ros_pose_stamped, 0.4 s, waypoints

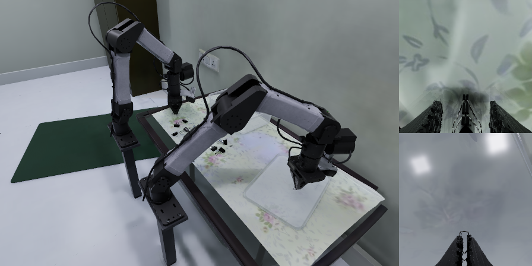R 395 -401 34, 0 1 -100, -29 -96 -1, 6. L 279 249 20, 0 -1 -100, -45 -89 0, 38. Camera -153 -679 631, 42 69 -59, 85 -52 0
right_pose: {position: {x: 0.3951, y: -0.4009, z: 0.0340}, orientation: {x: -0.989, y: 0.146, z: 0.003, w: 0.004}}
right_gripper: {position: 0.0061}
left_pose: {position: {x: 0.2789, y: 0.2486, z: 0.0197}, orientation: {x: 0.973, y: -0.230, z: 0.002, w: 0.002}}
left_gripper: {position: 0.0381}

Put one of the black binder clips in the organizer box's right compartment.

right_pose: {position: {x: 0.3952, y: -0.4009, z: 0.0340}, orientation: {x: -0.989, y: 0.147, z: 0.001, w: 0.000}}
right_gripper: {position: 0.0000}
left_pose: {position: {x: 0.2768, y: 0.2487, z: 0.0118}, orientation: {x: 0.972, y: -0.233, z: 0.006, w: 0.000}}
left_gripper: {position: 0.0380}
